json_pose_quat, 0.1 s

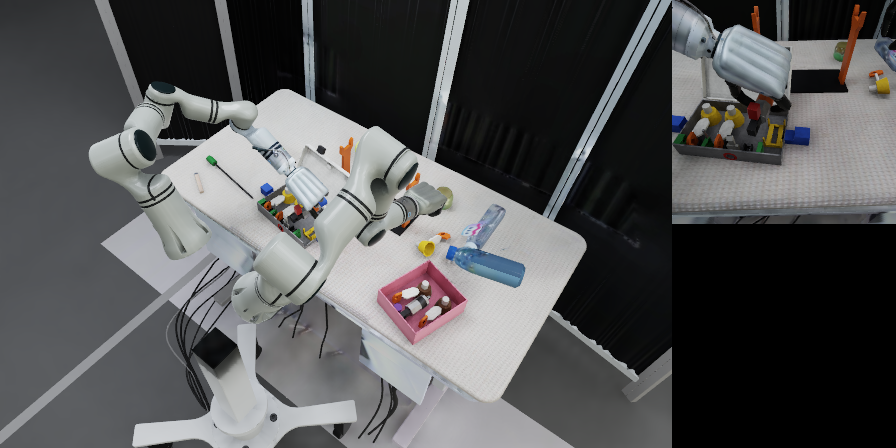R 469 -194 162, 12 48 -87, 99 -8 10, 49, tips -19 91 118, -33 132 136, -29 87 77, -41 86 60, -60 81 54. L 352 63 90, -5 10 -99, -23 -97 -9, 29, tips 17 94 112, 42 118 138, 36 84 80, 49 85 63, 64 81 53. Camera -328 -574 1150, 50 40 -77, 63 -78 0
{"right": {"position": [0.469, -0.194, 0.162], "rotation": [0.137, -0.703, -0.663, -0.218], "gripper": 0.049, "thumb": [-0.019, 0.091, 0.118], "index": [-0.033, 0.132, 0.136], "middle": [-0.029, 0.087, 0.077], "ring": [-0.041, 0.086, 0.060], "little": [-0.060, 0.081, 0.054]}, "left": {"position": [0.352, 0.063, 0.090], "rotation": [0.048, -0.992, 0.116, 0.030], "gripper": 0.029, "thumb": [0.017, 0.094, 0.112], "index": [0.042, 0.118, 0.138], "middle": [0.036, 0.084, 0.080], "ring": [0.049, 0.085, 0.063], "little": [0.064, 0.081, 0.053]}}

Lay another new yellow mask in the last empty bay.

{"right": {"position": [0.474, -0.202, 0.141], "rotation": [0.124, -0.733, -0.635, -0.213], "gripper": 0.056, "thumb": [-0.018, 0.091, 0.117], "index": [-0.033, 0.131, 0.136]}, "left": {"position": [0.352, 0.056, 0.085], "rotation": [0.057, -0.993, 0.095, 0.040], "gripper": 0.000, "index": [0.042, 0.117, 0.138]}}
